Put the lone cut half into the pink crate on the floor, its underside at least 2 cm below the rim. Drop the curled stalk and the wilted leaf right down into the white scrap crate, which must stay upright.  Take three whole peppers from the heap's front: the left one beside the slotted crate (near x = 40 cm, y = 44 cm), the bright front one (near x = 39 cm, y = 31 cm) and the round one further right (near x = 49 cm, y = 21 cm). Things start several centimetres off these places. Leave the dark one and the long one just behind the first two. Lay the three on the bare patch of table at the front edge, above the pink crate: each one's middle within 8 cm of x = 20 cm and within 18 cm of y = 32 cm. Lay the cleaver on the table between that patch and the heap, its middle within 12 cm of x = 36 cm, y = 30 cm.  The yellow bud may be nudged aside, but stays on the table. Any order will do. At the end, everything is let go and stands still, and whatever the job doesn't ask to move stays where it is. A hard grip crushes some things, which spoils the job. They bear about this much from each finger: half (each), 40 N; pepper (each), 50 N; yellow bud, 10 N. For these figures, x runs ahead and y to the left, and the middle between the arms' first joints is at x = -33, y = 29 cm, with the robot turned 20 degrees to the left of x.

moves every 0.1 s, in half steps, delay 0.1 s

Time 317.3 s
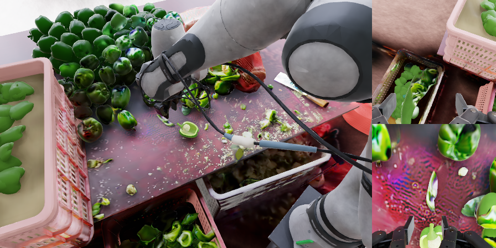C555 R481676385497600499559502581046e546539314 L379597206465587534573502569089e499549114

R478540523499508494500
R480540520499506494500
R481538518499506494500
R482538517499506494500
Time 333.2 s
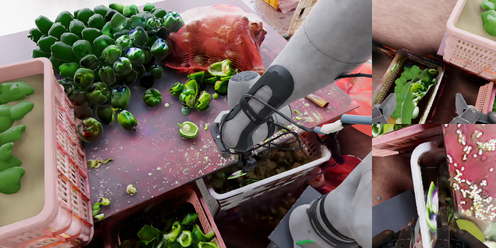C555 R546691337515595473477530593034e569525308 L379597206465587534573502569089e499549114

R499504494504500508500
R502502494502498507500
R504500495
hold
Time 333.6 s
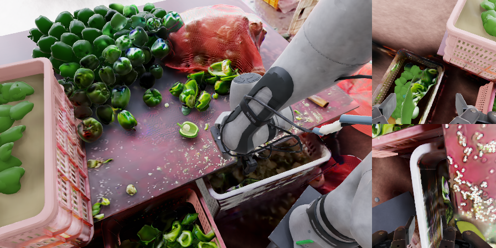C555 R546692336513596474476528593043e569525308 L379597206465587534573502569089e499549114

R500496500
R497494500
R496494499
R496496499
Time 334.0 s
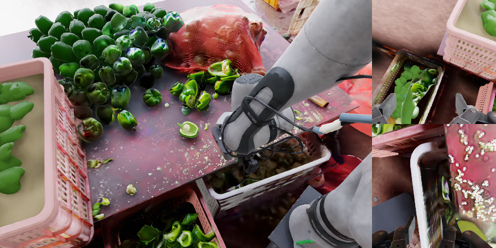C555 R547692336512596474475528593043e569525308 L379597206465587534573502569089e499549114

R498496499
hold
hold
hold
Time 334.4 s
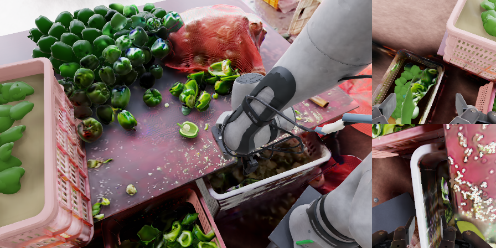C555 R546692336511596475475528593043e570525307 L379597206465587534573502569089e499549114

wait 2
R498476503501510498500
R496454509506518499500
R479432524510532497500
R467418538514540498500
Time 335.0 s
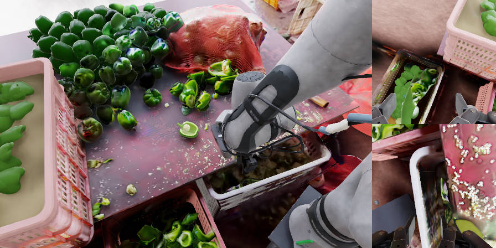C555 R545689337510596475480526594043e572524306 L379597206465587534573502569089e499549114

R451430548514542498500
R439446557514540498500
R442466557511534496500
R438482559509534494540
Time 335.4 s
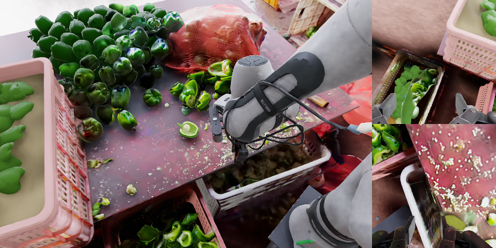C555 R537680343503598481499519598043e580521300 L379597206465587534573502569089e499549114

R431490561509534492540
R431496558509532492540
R425502559509532492533
R421504561509532492524
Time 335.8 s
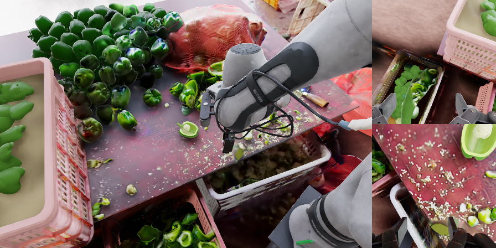C555 R529675352500599486515514598070e578522300 L379597206465587534573502569089e499549114

R424506558509532492514
R420508563509532492505
R418508566509532492500
R422510564509530492500
